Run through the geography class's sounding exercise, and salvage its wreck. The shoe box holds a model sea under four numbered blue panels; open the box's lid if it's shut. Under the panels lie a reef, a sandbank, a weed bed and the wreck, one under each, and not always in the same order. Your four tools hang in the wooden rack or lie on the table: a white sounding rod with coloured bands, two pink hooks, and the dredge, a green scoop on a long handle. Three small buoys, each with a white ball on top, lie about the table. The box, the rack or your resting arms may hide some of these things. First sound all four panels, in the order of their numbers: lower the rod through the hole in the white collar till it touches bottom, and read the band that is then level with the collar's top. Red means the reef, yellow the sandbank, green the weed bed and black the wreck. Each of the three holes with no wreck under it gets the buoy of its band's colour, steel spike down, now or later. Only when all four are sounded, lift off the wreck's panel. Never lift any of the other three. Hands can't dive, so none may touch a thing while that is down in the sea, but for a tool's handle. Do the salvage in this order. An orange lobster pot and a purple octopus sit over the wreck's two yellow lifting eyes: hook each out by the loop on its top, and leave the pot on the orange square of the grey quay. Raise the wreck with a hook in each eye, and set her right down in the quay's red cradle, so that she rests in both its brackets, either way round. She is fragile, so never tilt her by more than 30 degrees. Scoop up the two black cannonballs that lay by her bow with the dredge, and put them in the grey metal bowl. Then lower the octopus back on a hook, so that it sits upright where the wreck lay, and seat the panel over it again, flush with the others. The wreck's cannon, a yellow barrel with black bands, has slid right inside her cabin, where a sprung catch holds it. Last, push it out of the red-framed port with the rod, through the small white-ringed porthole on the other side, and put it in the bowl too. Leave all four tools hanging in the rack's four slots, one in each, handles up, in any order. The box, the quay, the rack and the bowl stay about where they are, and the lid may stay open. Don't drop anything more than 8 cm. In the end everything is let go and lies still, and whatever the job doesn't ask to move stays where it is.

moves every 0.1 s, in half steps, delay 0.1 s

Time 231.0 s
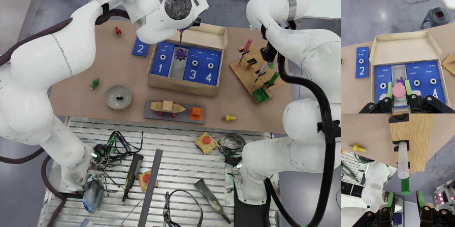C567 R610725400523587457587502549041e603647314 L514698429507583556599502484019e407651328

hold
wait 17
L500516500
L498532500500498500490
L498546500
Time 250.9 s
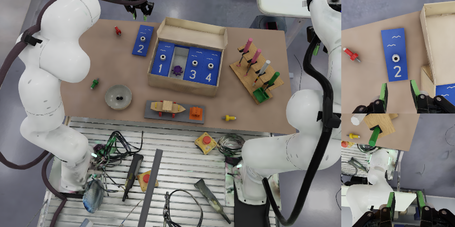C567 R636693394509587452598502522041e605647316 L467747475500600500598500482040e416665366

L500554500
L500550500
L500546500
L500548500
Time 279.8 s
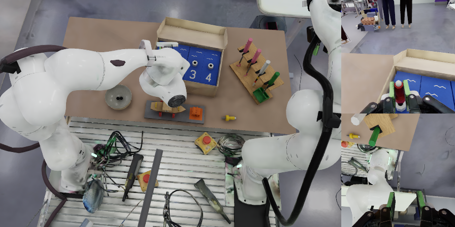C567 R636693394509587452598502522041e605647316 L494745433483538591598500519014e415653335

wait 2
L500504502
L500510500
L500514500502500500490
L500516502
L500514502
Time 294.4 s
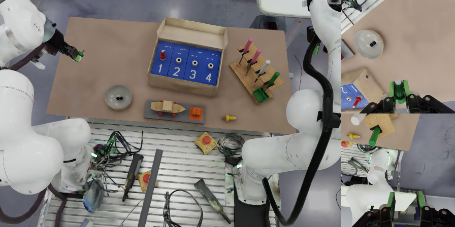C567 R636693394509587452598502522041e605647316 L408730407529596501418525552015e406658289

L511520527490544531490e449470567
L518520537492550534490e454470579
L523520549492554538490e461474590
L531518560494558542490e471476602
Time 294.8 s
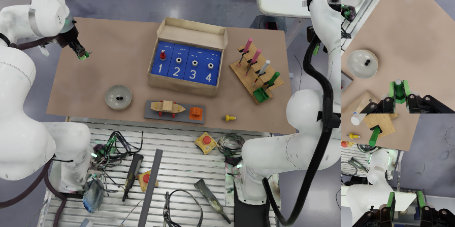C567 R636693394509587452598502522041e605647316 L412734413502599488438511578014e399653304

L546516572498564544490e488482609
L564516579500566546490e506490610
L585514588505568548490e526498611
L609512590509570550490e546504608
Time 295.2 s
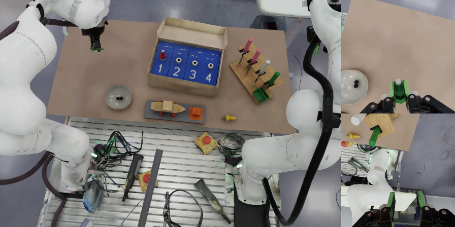C567 R636693394509587452598502522041e605647316 L425738429465594497482497598014e400651324

L633508587512572547490e565514595
L658504576516572545490e578520580
L682504563520572543490e592528565
L701506544522572543490e601536551
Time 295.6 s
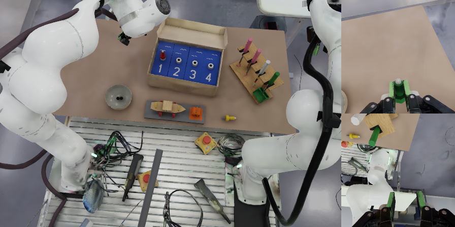C567 R636693394509587452598502522041e605647316 L458740445444576532538489592014e415655341

L715506519526570541490e610540528
L716504497526566535490e607544510
L711504477526562531490e598546499
L704504457525558527490e591546487
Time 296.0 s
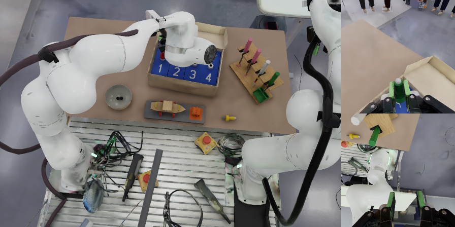C567 R636693394509587452598502522041e605647316 L503741444453552571580492559014e435663345

L693506438527552523490e585546478
L671506429525546519490e573544472
L643504430521540515490e559538471
L613504438517532511490e545530474
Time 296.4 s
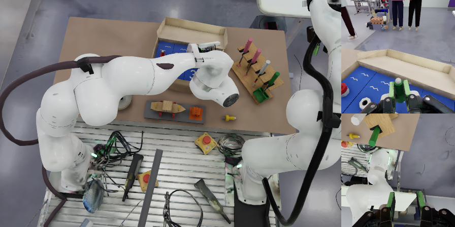C567 R636693394509587452598502522041e605647316 L539743429476532591596497527014e450671341

L580504452512522507490e531522478
L547502472506512506490e519514487
L518500491502506502490e506506496
L506496502
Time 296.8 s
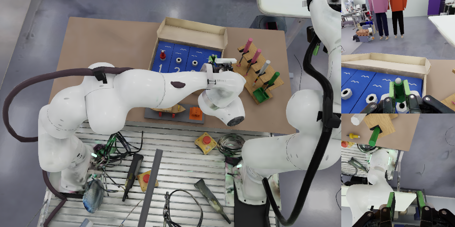C567 R636693394509587452598502522041e605647316 L550744422484527595599500517014e455675337

hold
hold
L502500496
L502500496
hold
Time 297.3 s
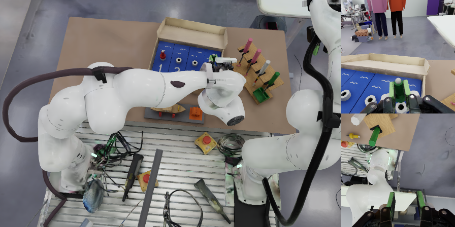C567 R636693394509587452598502522041e605647316 L550744422485527595599500516014e455675337

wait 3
L500506500
L500512500502498500490
L500512500
L502512500
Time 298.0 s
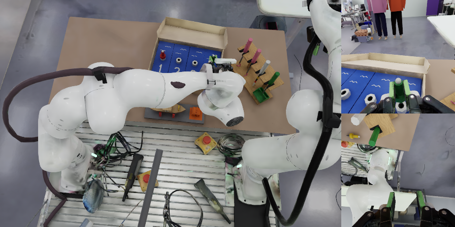C567 R636693394509587452598502522041e605647316 L550746422485526595599499516014e455675337

L502510498
L500508500
L500512500
L502512500
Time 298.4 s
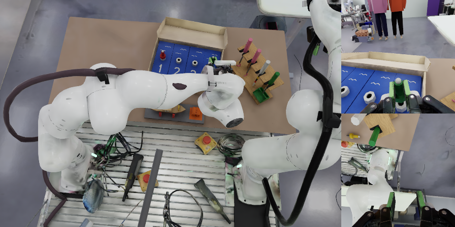C567 R636693394509587452598502522041e605647316 L550748422484526595599499516014e456676338

L502512500
L502512500
L502512500
L502512500
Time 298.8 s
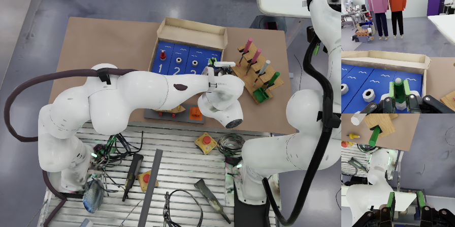C567 R636693394509587452598502522041e605647316 L550750422484526595599499516014e457677338

L502514500
L502512500
L502508500
L502508502
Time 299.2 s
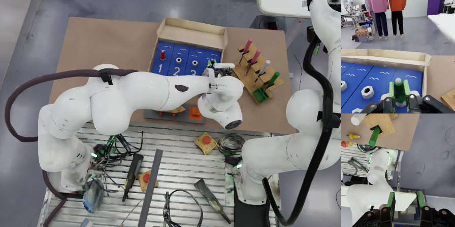C567 R636693394509587452598502522041e605647316 L550752422484526595599499516014e458678338

L502508502
L502506500
L502504500
hold
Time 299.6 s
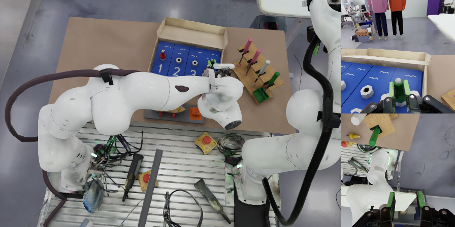C567 R636693394509587452598502522041e605647316 L550753422484525595599499516014e458678338

hold
hold
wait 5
L500504498500500502520
L500504498500500502520
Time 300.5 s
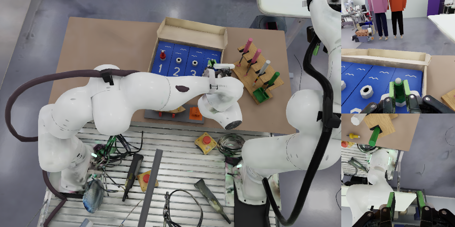C567 R636693394509587452598502522041e605647316 L550753422484525595599499516015e458679338

L500504498500500500519
L498498500500500500510
L498496502
L500496502
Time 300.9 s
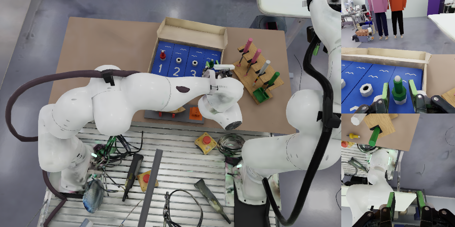C567 R636693394509587452598502522041e605647316 L550754422484526595599500516034e458679338

L500496500
hold
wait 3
L503480482
L506462462
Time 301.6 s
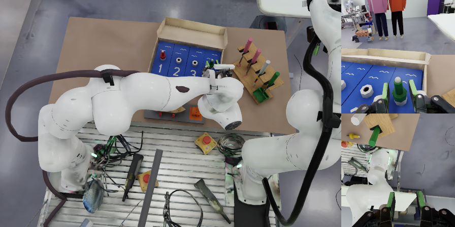C567 R636693394509587452598502522041e605647316 L551753421485525596599500516034e458678337

L506444456
L502444464
L501444480
L501440482
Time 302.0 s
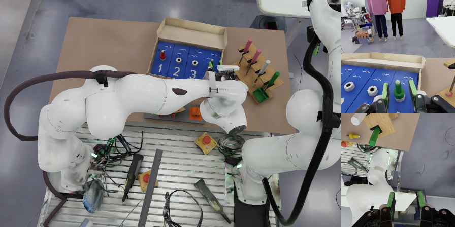C567 R636693394509587452598502522041e605647316 L552741414485525596599500516034e455674334

L501464488
L500492494
L498510502
L498504500
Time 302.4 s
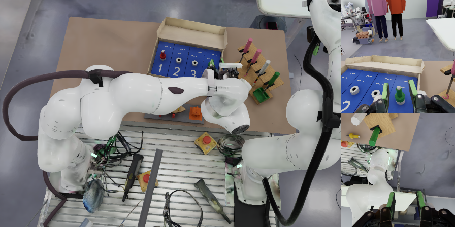C567 R636693394509587452598502522041e605647316 L552736412485525596599500516034e453673333

hold
hold
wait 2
L505506488490508507500
L513512477481518515500
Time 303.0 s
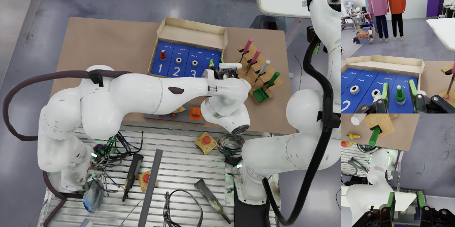C567 R636693394509587452598502522041e605647316 L553737411486527595599502514034e452671334

L513510471477524517500
L509510476477524517500
L511516473477524517500
L513514473477524517500
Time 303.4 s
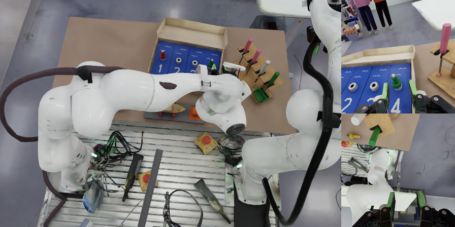C567 R636693394509587452598502522041e605647316 L556740404499543590598518493034e446667334

L513512473479524517500
L511512473479524517500
L511514473477524517500
L513512473477524517500
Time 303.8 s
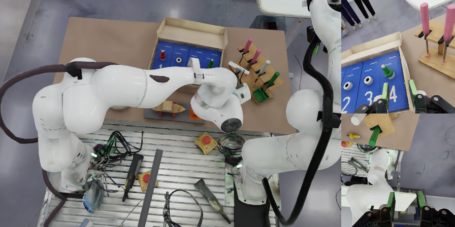C567 R636693394509587452598502522041e605647316 L558742399506555583593527475034e442664335

L513512473477524517500
L513514471477522519500
L511514471477522519500
L513510473479524517500
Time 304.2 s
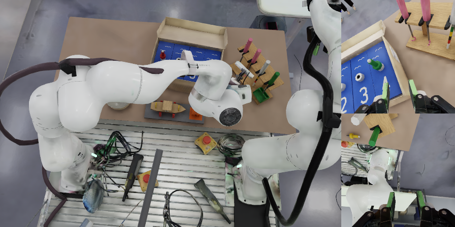C567 R636693394509587452598502522041e605647316 L561745393511569571583533455034e440663336

L513510471479524517500
L513512471477524517500
L515512471477524517500
L517512473477524517500
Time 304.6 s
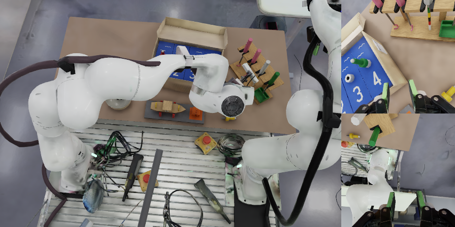C567 R636693394509587452598502522041e605647316 L563747387513581558569534436034e440663338

L515512471477522519500
L515510471477522519500
L515510471477524517500
L515512473477524517500
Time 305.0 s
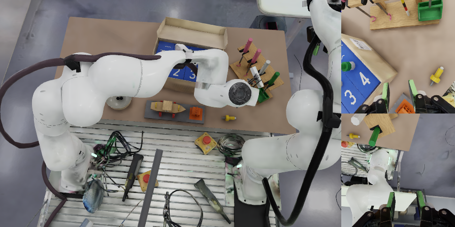C567 R636693394509587452598502522041e605647316 L566750380509591540550530419034e443666341

L513510473477524517500
L515510471479522519500
L515508471479522519500
L515510471477524519500
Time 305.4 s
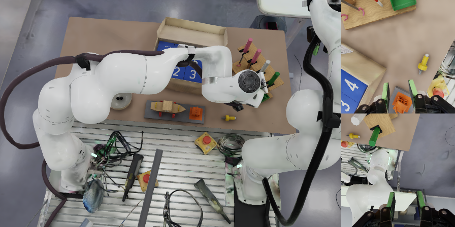C567 R636693394509587452598502522041e605647316 L568753374501597524532522408034e449671344

L517508473477524517500
L515508475477522517500
L517510473477522517500
L517510473477524517500
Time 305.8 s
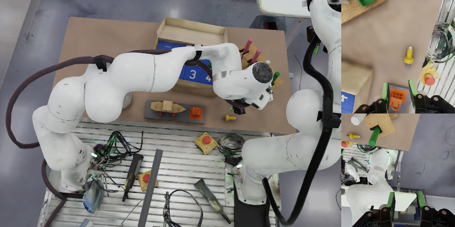C567 R636693394509587452598502522041e605647316 L570755369493599510516511402034e456680346

L527526481481522515500
L533536484485516513500
L528532493490510509500
L516524501
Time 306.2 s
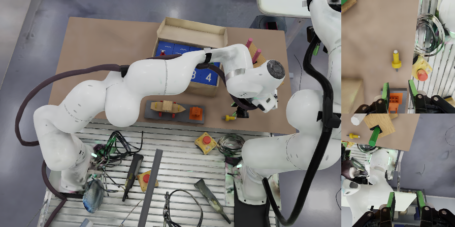C567 R636693394509587452598502522041e605647316 L575763364484599499503500400034e466693347

L506518508
L506526506
L508530506
L506520506
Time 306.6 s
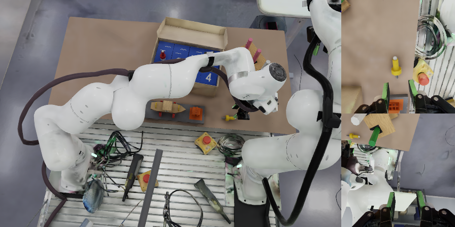C567 R636693394509587452598502522041e605647316 L577768365483599500502500400034e469698347

L504512506
L504512504
L504516504
L504516504
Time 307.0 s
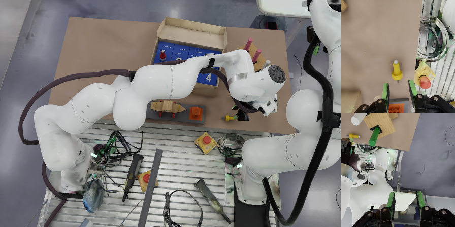C567 R636693394509587452598502522041e605647316 L577770365484599500502500400034e469699347

L504512504
L504506504
L502500504
L502498504
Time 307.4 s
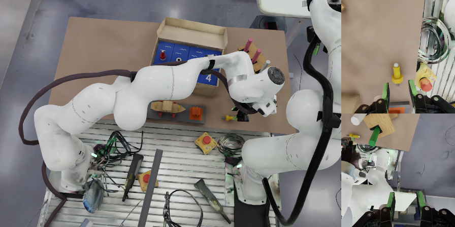C567 R636693394509587452598502522041e605647316 L577772365484599500502500400034e469700347

L502498504
L502500504
hold
hold
hold
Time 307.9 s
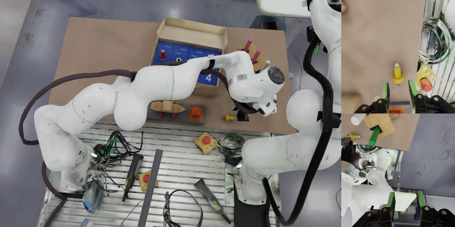C567 R636693394509587452598502522041e605647316 L578772366484599500502500400034e469700347

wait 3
L498520500
L498540500
L498534500
L498526502
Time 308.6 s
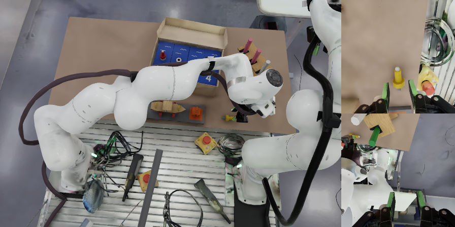C567 R636693394509587452598502522041e605647316 L578778366484599500502500400034e469701348

L496520502500502500500
L496530500
L498520500
L500512500
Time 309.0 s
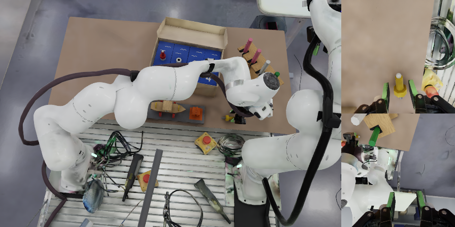C567 R636693394509587452598502522041e605647316 L577782366484599500501500400034e469701349

L498510498
L498516498
L498516500
L498514500
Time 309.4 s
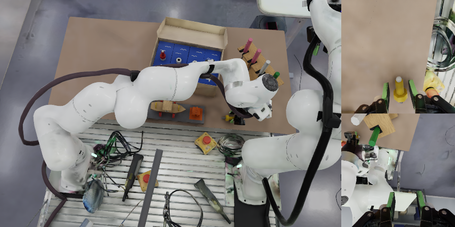C567 R636693394509587452598502522041e605647316 L577785366484599500501500400034e469702349

L498516500
L500512498
L500506500
hold
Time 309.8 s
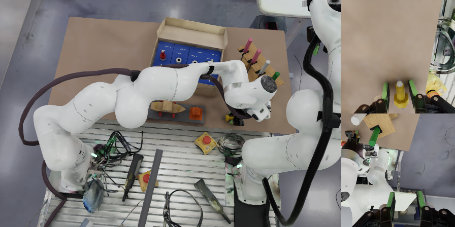C567 R636693394509587452598502522041e605647316 L577787366484599500501500400034e469702350

hold
hold
L498498500498500500466
L498498500498500500466
L498500500500500500470
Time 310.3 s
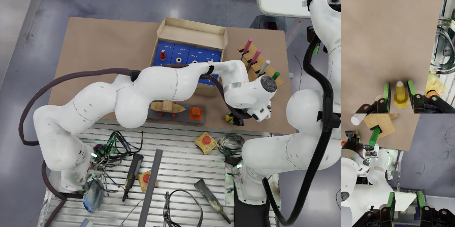C567 R636693394509587452598502522041e605647316 L577787366484599500501500400020e469702350

L500500498500500500480
L500500498500500500486
L500500500500500500487
L500500500500500500487
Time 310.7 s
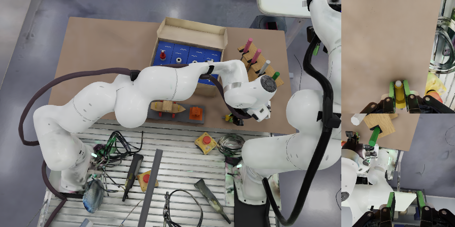C567 R636693394509587452598502522041e605647316 L577787366484599500501500400014e469701350

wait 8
L500472500
L500446502
L500424500
L500426500
L500424498
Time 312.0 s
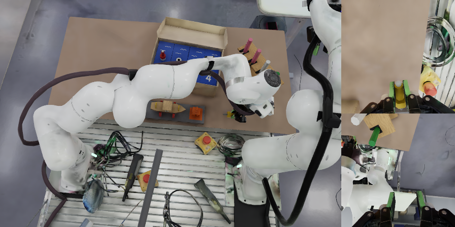C567 R636693394509587452598502522041e605647316 L577774366484599500501500400014e468699348

L498412500
L482406497
L470412492
L464416492
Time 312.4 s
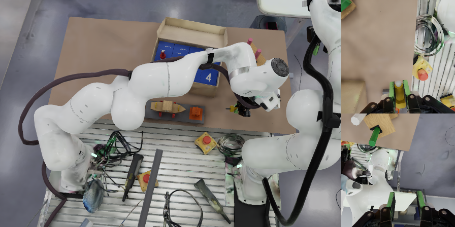C567 R636693394509587452598502522041e605647316 L574755365484599500501500400014e467695346

L466414494
L470414494
L472414491
L459416490
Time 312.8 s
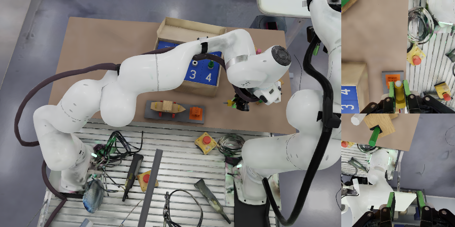C567 R636693394509587452598502522041e605647316 L567735364484599500501500400014e460684346

L449420489
L464458492
L488490499
L506514498
